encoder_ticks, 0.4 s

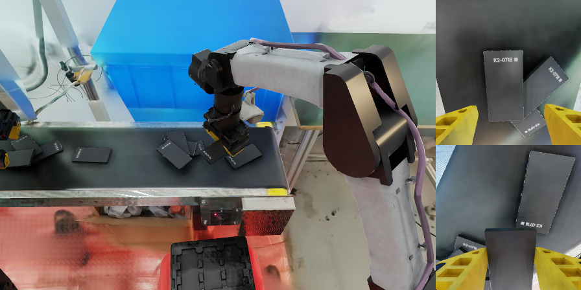R joints 36 129 107 -66 2 87, 364 -50 60, 6 0 -100, -78 -63 -4, 43. L joints 22 110 76 -46 -2 -69, 359 463 58, 16 11 -98, 99 2 16, 63. Camera -53 -5 577, 62 -4 -78, -4 -100 3
2459,3514,3265,1302,2072,3043,43,2300,3295,2915,1526,2023,1261,63

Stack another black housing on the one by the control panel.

2450,3452,3209,1270,2170,3142,32,2300,3299,2915,1519,2023,1262,64
